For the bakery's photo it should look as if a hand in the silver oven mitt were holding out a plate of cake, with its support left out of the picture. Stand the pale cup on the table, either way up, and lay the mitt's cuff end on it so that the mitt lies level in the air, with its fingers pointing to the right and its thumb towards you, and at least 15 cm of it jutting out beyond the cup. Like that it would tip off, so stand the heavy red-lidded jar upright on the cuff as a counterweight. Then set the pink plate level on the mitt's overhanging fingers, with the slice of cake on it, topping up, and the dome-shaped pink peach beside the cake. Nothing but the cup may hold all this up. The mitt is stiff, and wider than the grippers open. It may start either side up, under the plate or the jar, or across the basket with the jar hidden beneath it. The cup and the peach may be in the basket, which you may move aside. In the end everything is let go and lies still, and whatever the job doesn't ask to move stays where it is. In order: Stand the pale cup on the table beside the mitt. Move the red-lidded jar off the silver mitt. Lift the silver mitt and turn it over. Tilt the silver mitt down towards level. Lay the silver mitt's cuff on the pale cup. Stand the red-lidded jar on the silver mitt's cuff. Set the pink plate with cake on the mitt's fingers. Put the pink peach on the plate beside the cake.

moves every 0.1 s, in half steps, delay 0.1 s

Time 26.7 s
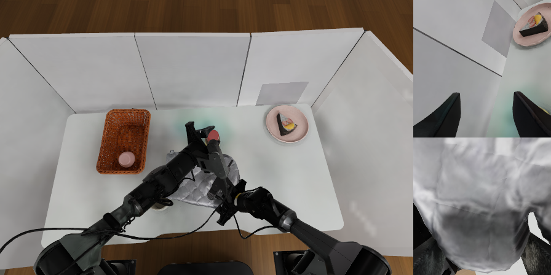C565 R514716282464592514554509584058 L509667333551541575540566436047

R383538423500488466490 L478564587432458463500
R405536431500490468490 L475560572444464470500
R428530447500492472490 L478548555458472477500
R464518475501496482490 L487552535465478487535
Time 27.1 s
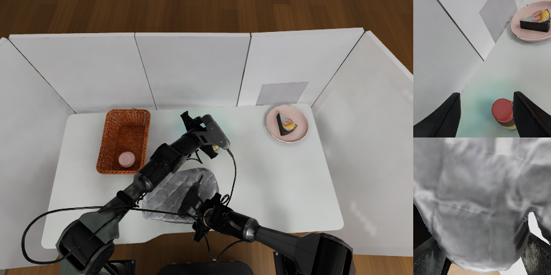C565 R497721270479597510548501587058 L506677346544557569564534431047

R486508495503500490490 L492562522468482496535
R500504506 L493598520460480501522
R499502508 L490626523452478505500
R499502508 L488640525447476506500
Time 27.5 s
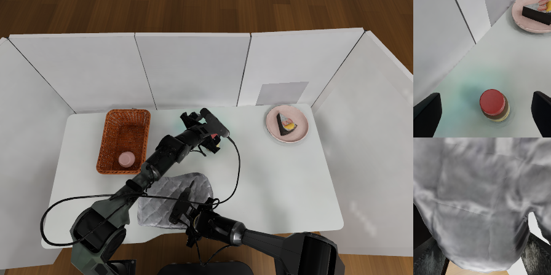C565 R494723267484598509547499588058 L506689350539569561573517434081

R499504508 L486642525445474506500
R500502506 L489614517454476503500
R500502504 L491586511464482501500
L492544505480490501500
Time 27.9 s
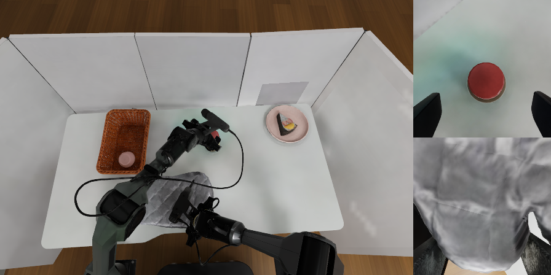C565 R494723268485598511548498588058 L504711353529585544581503441082

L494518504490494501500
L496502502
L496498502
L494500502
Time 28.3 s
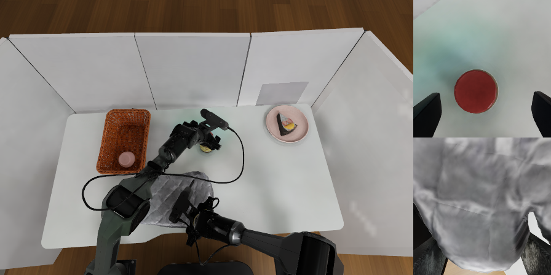C565 R494723268485598511548497588058 L504715354528587540583499445082

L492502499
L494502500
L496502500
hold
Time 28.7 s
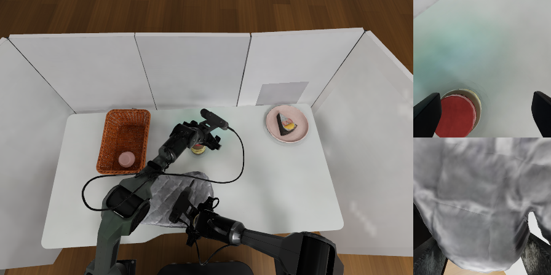C565 R494723268485598511548497588058 L503715354528587540583499445082

L465502491
L431504483
L411502478
L409490481
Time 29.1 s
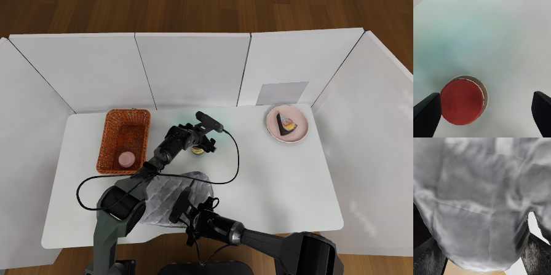C565 R494723268485598511548497588058 L496717351526589538584499445082

L445484490506502496500
L478484496506502496500
L500486500506502496500
L506488498
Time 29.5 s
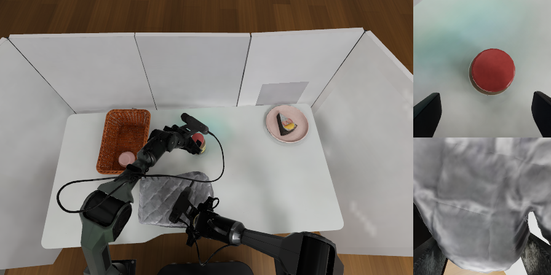C565 R494723268485598511548497588057 L486717350526589539584499445082

L506488498
L506488498
L506490498
L506494498
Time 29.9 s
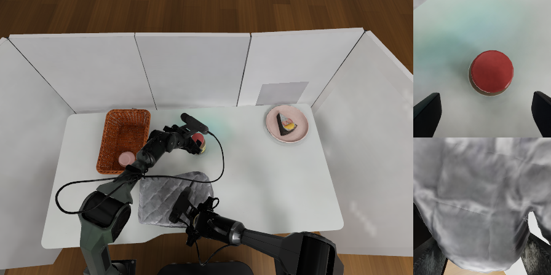C565 R494723268485598511548498588057 L486716350527588540584499445082

L504498498
L504500498
hold
hold
hold
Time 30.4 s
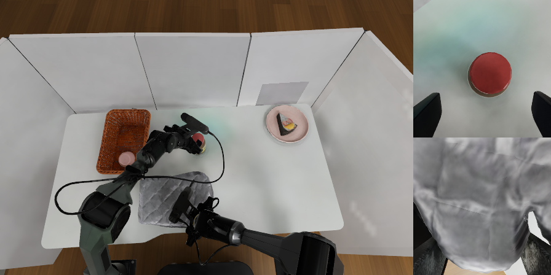C565 R494723268485598511548498588057 L487715350527587540584499445082

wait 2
R496516500500504502490 L512520507
R490534501498508502490 L521540516
R492540501498508502490 L528558522
R500540500 L528566528
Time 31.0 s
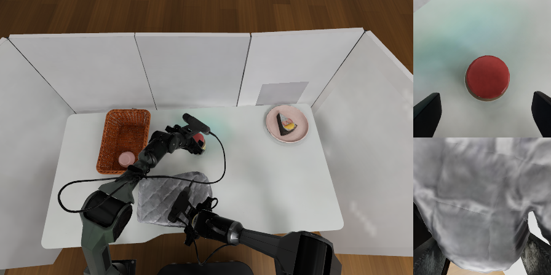C565 R492726269483598511550498587057 L489719351528587540583499444082

R506524498 L522558528
R506514498 L516546525
R506506498 L514538523
R506506498 L513534521
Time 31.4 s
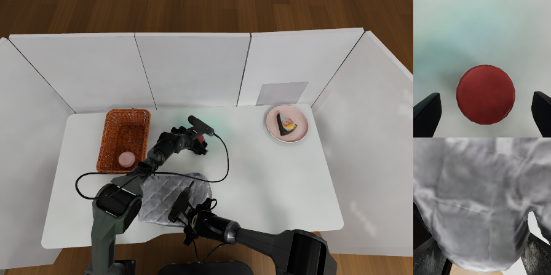C565 R492729269483598511551499586057 L492727354527587540583500444082

R508506497 L509524515
R508506499 L505514508
R506504498 L504508506
R504502498 L504506506
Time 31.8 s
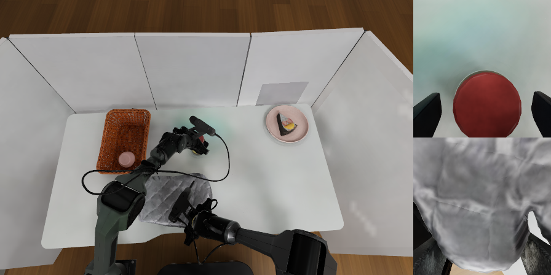C565 R492729268483598511551499586057 L493730355527587540583500444082

R504502498 L504506504
R504502498 L502508504
L502506502498498498460
L502504502500498500460
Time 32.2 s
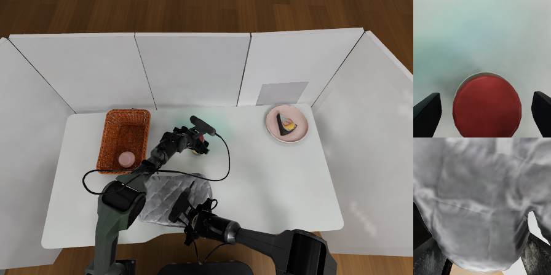C565 R492729268483598511551499586057 L493730356527587540583500444075

L500502502500498500469
L500500502500500500487
L500500502500500500487
L500500502500500500487
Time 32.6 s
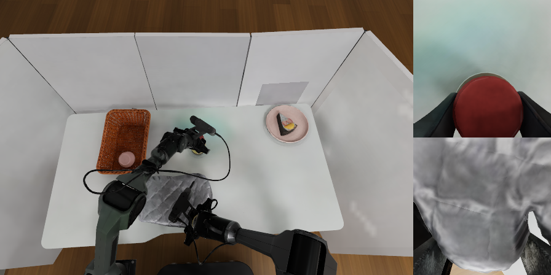C565 R492729268483598511551499586057 L493730356527587540583499445051

L500466502502500498490
L500430504
L487402483504502498490
L472374466506504498490
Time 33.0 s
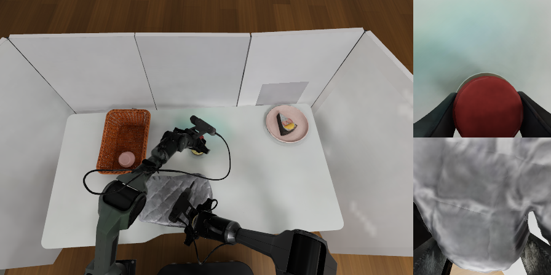C565 R492729268483598511551499586057 L493730354527589537583498445051

L456356447512506497490
L441356434514508495490
L432368421512508497490
L426378414510508497490
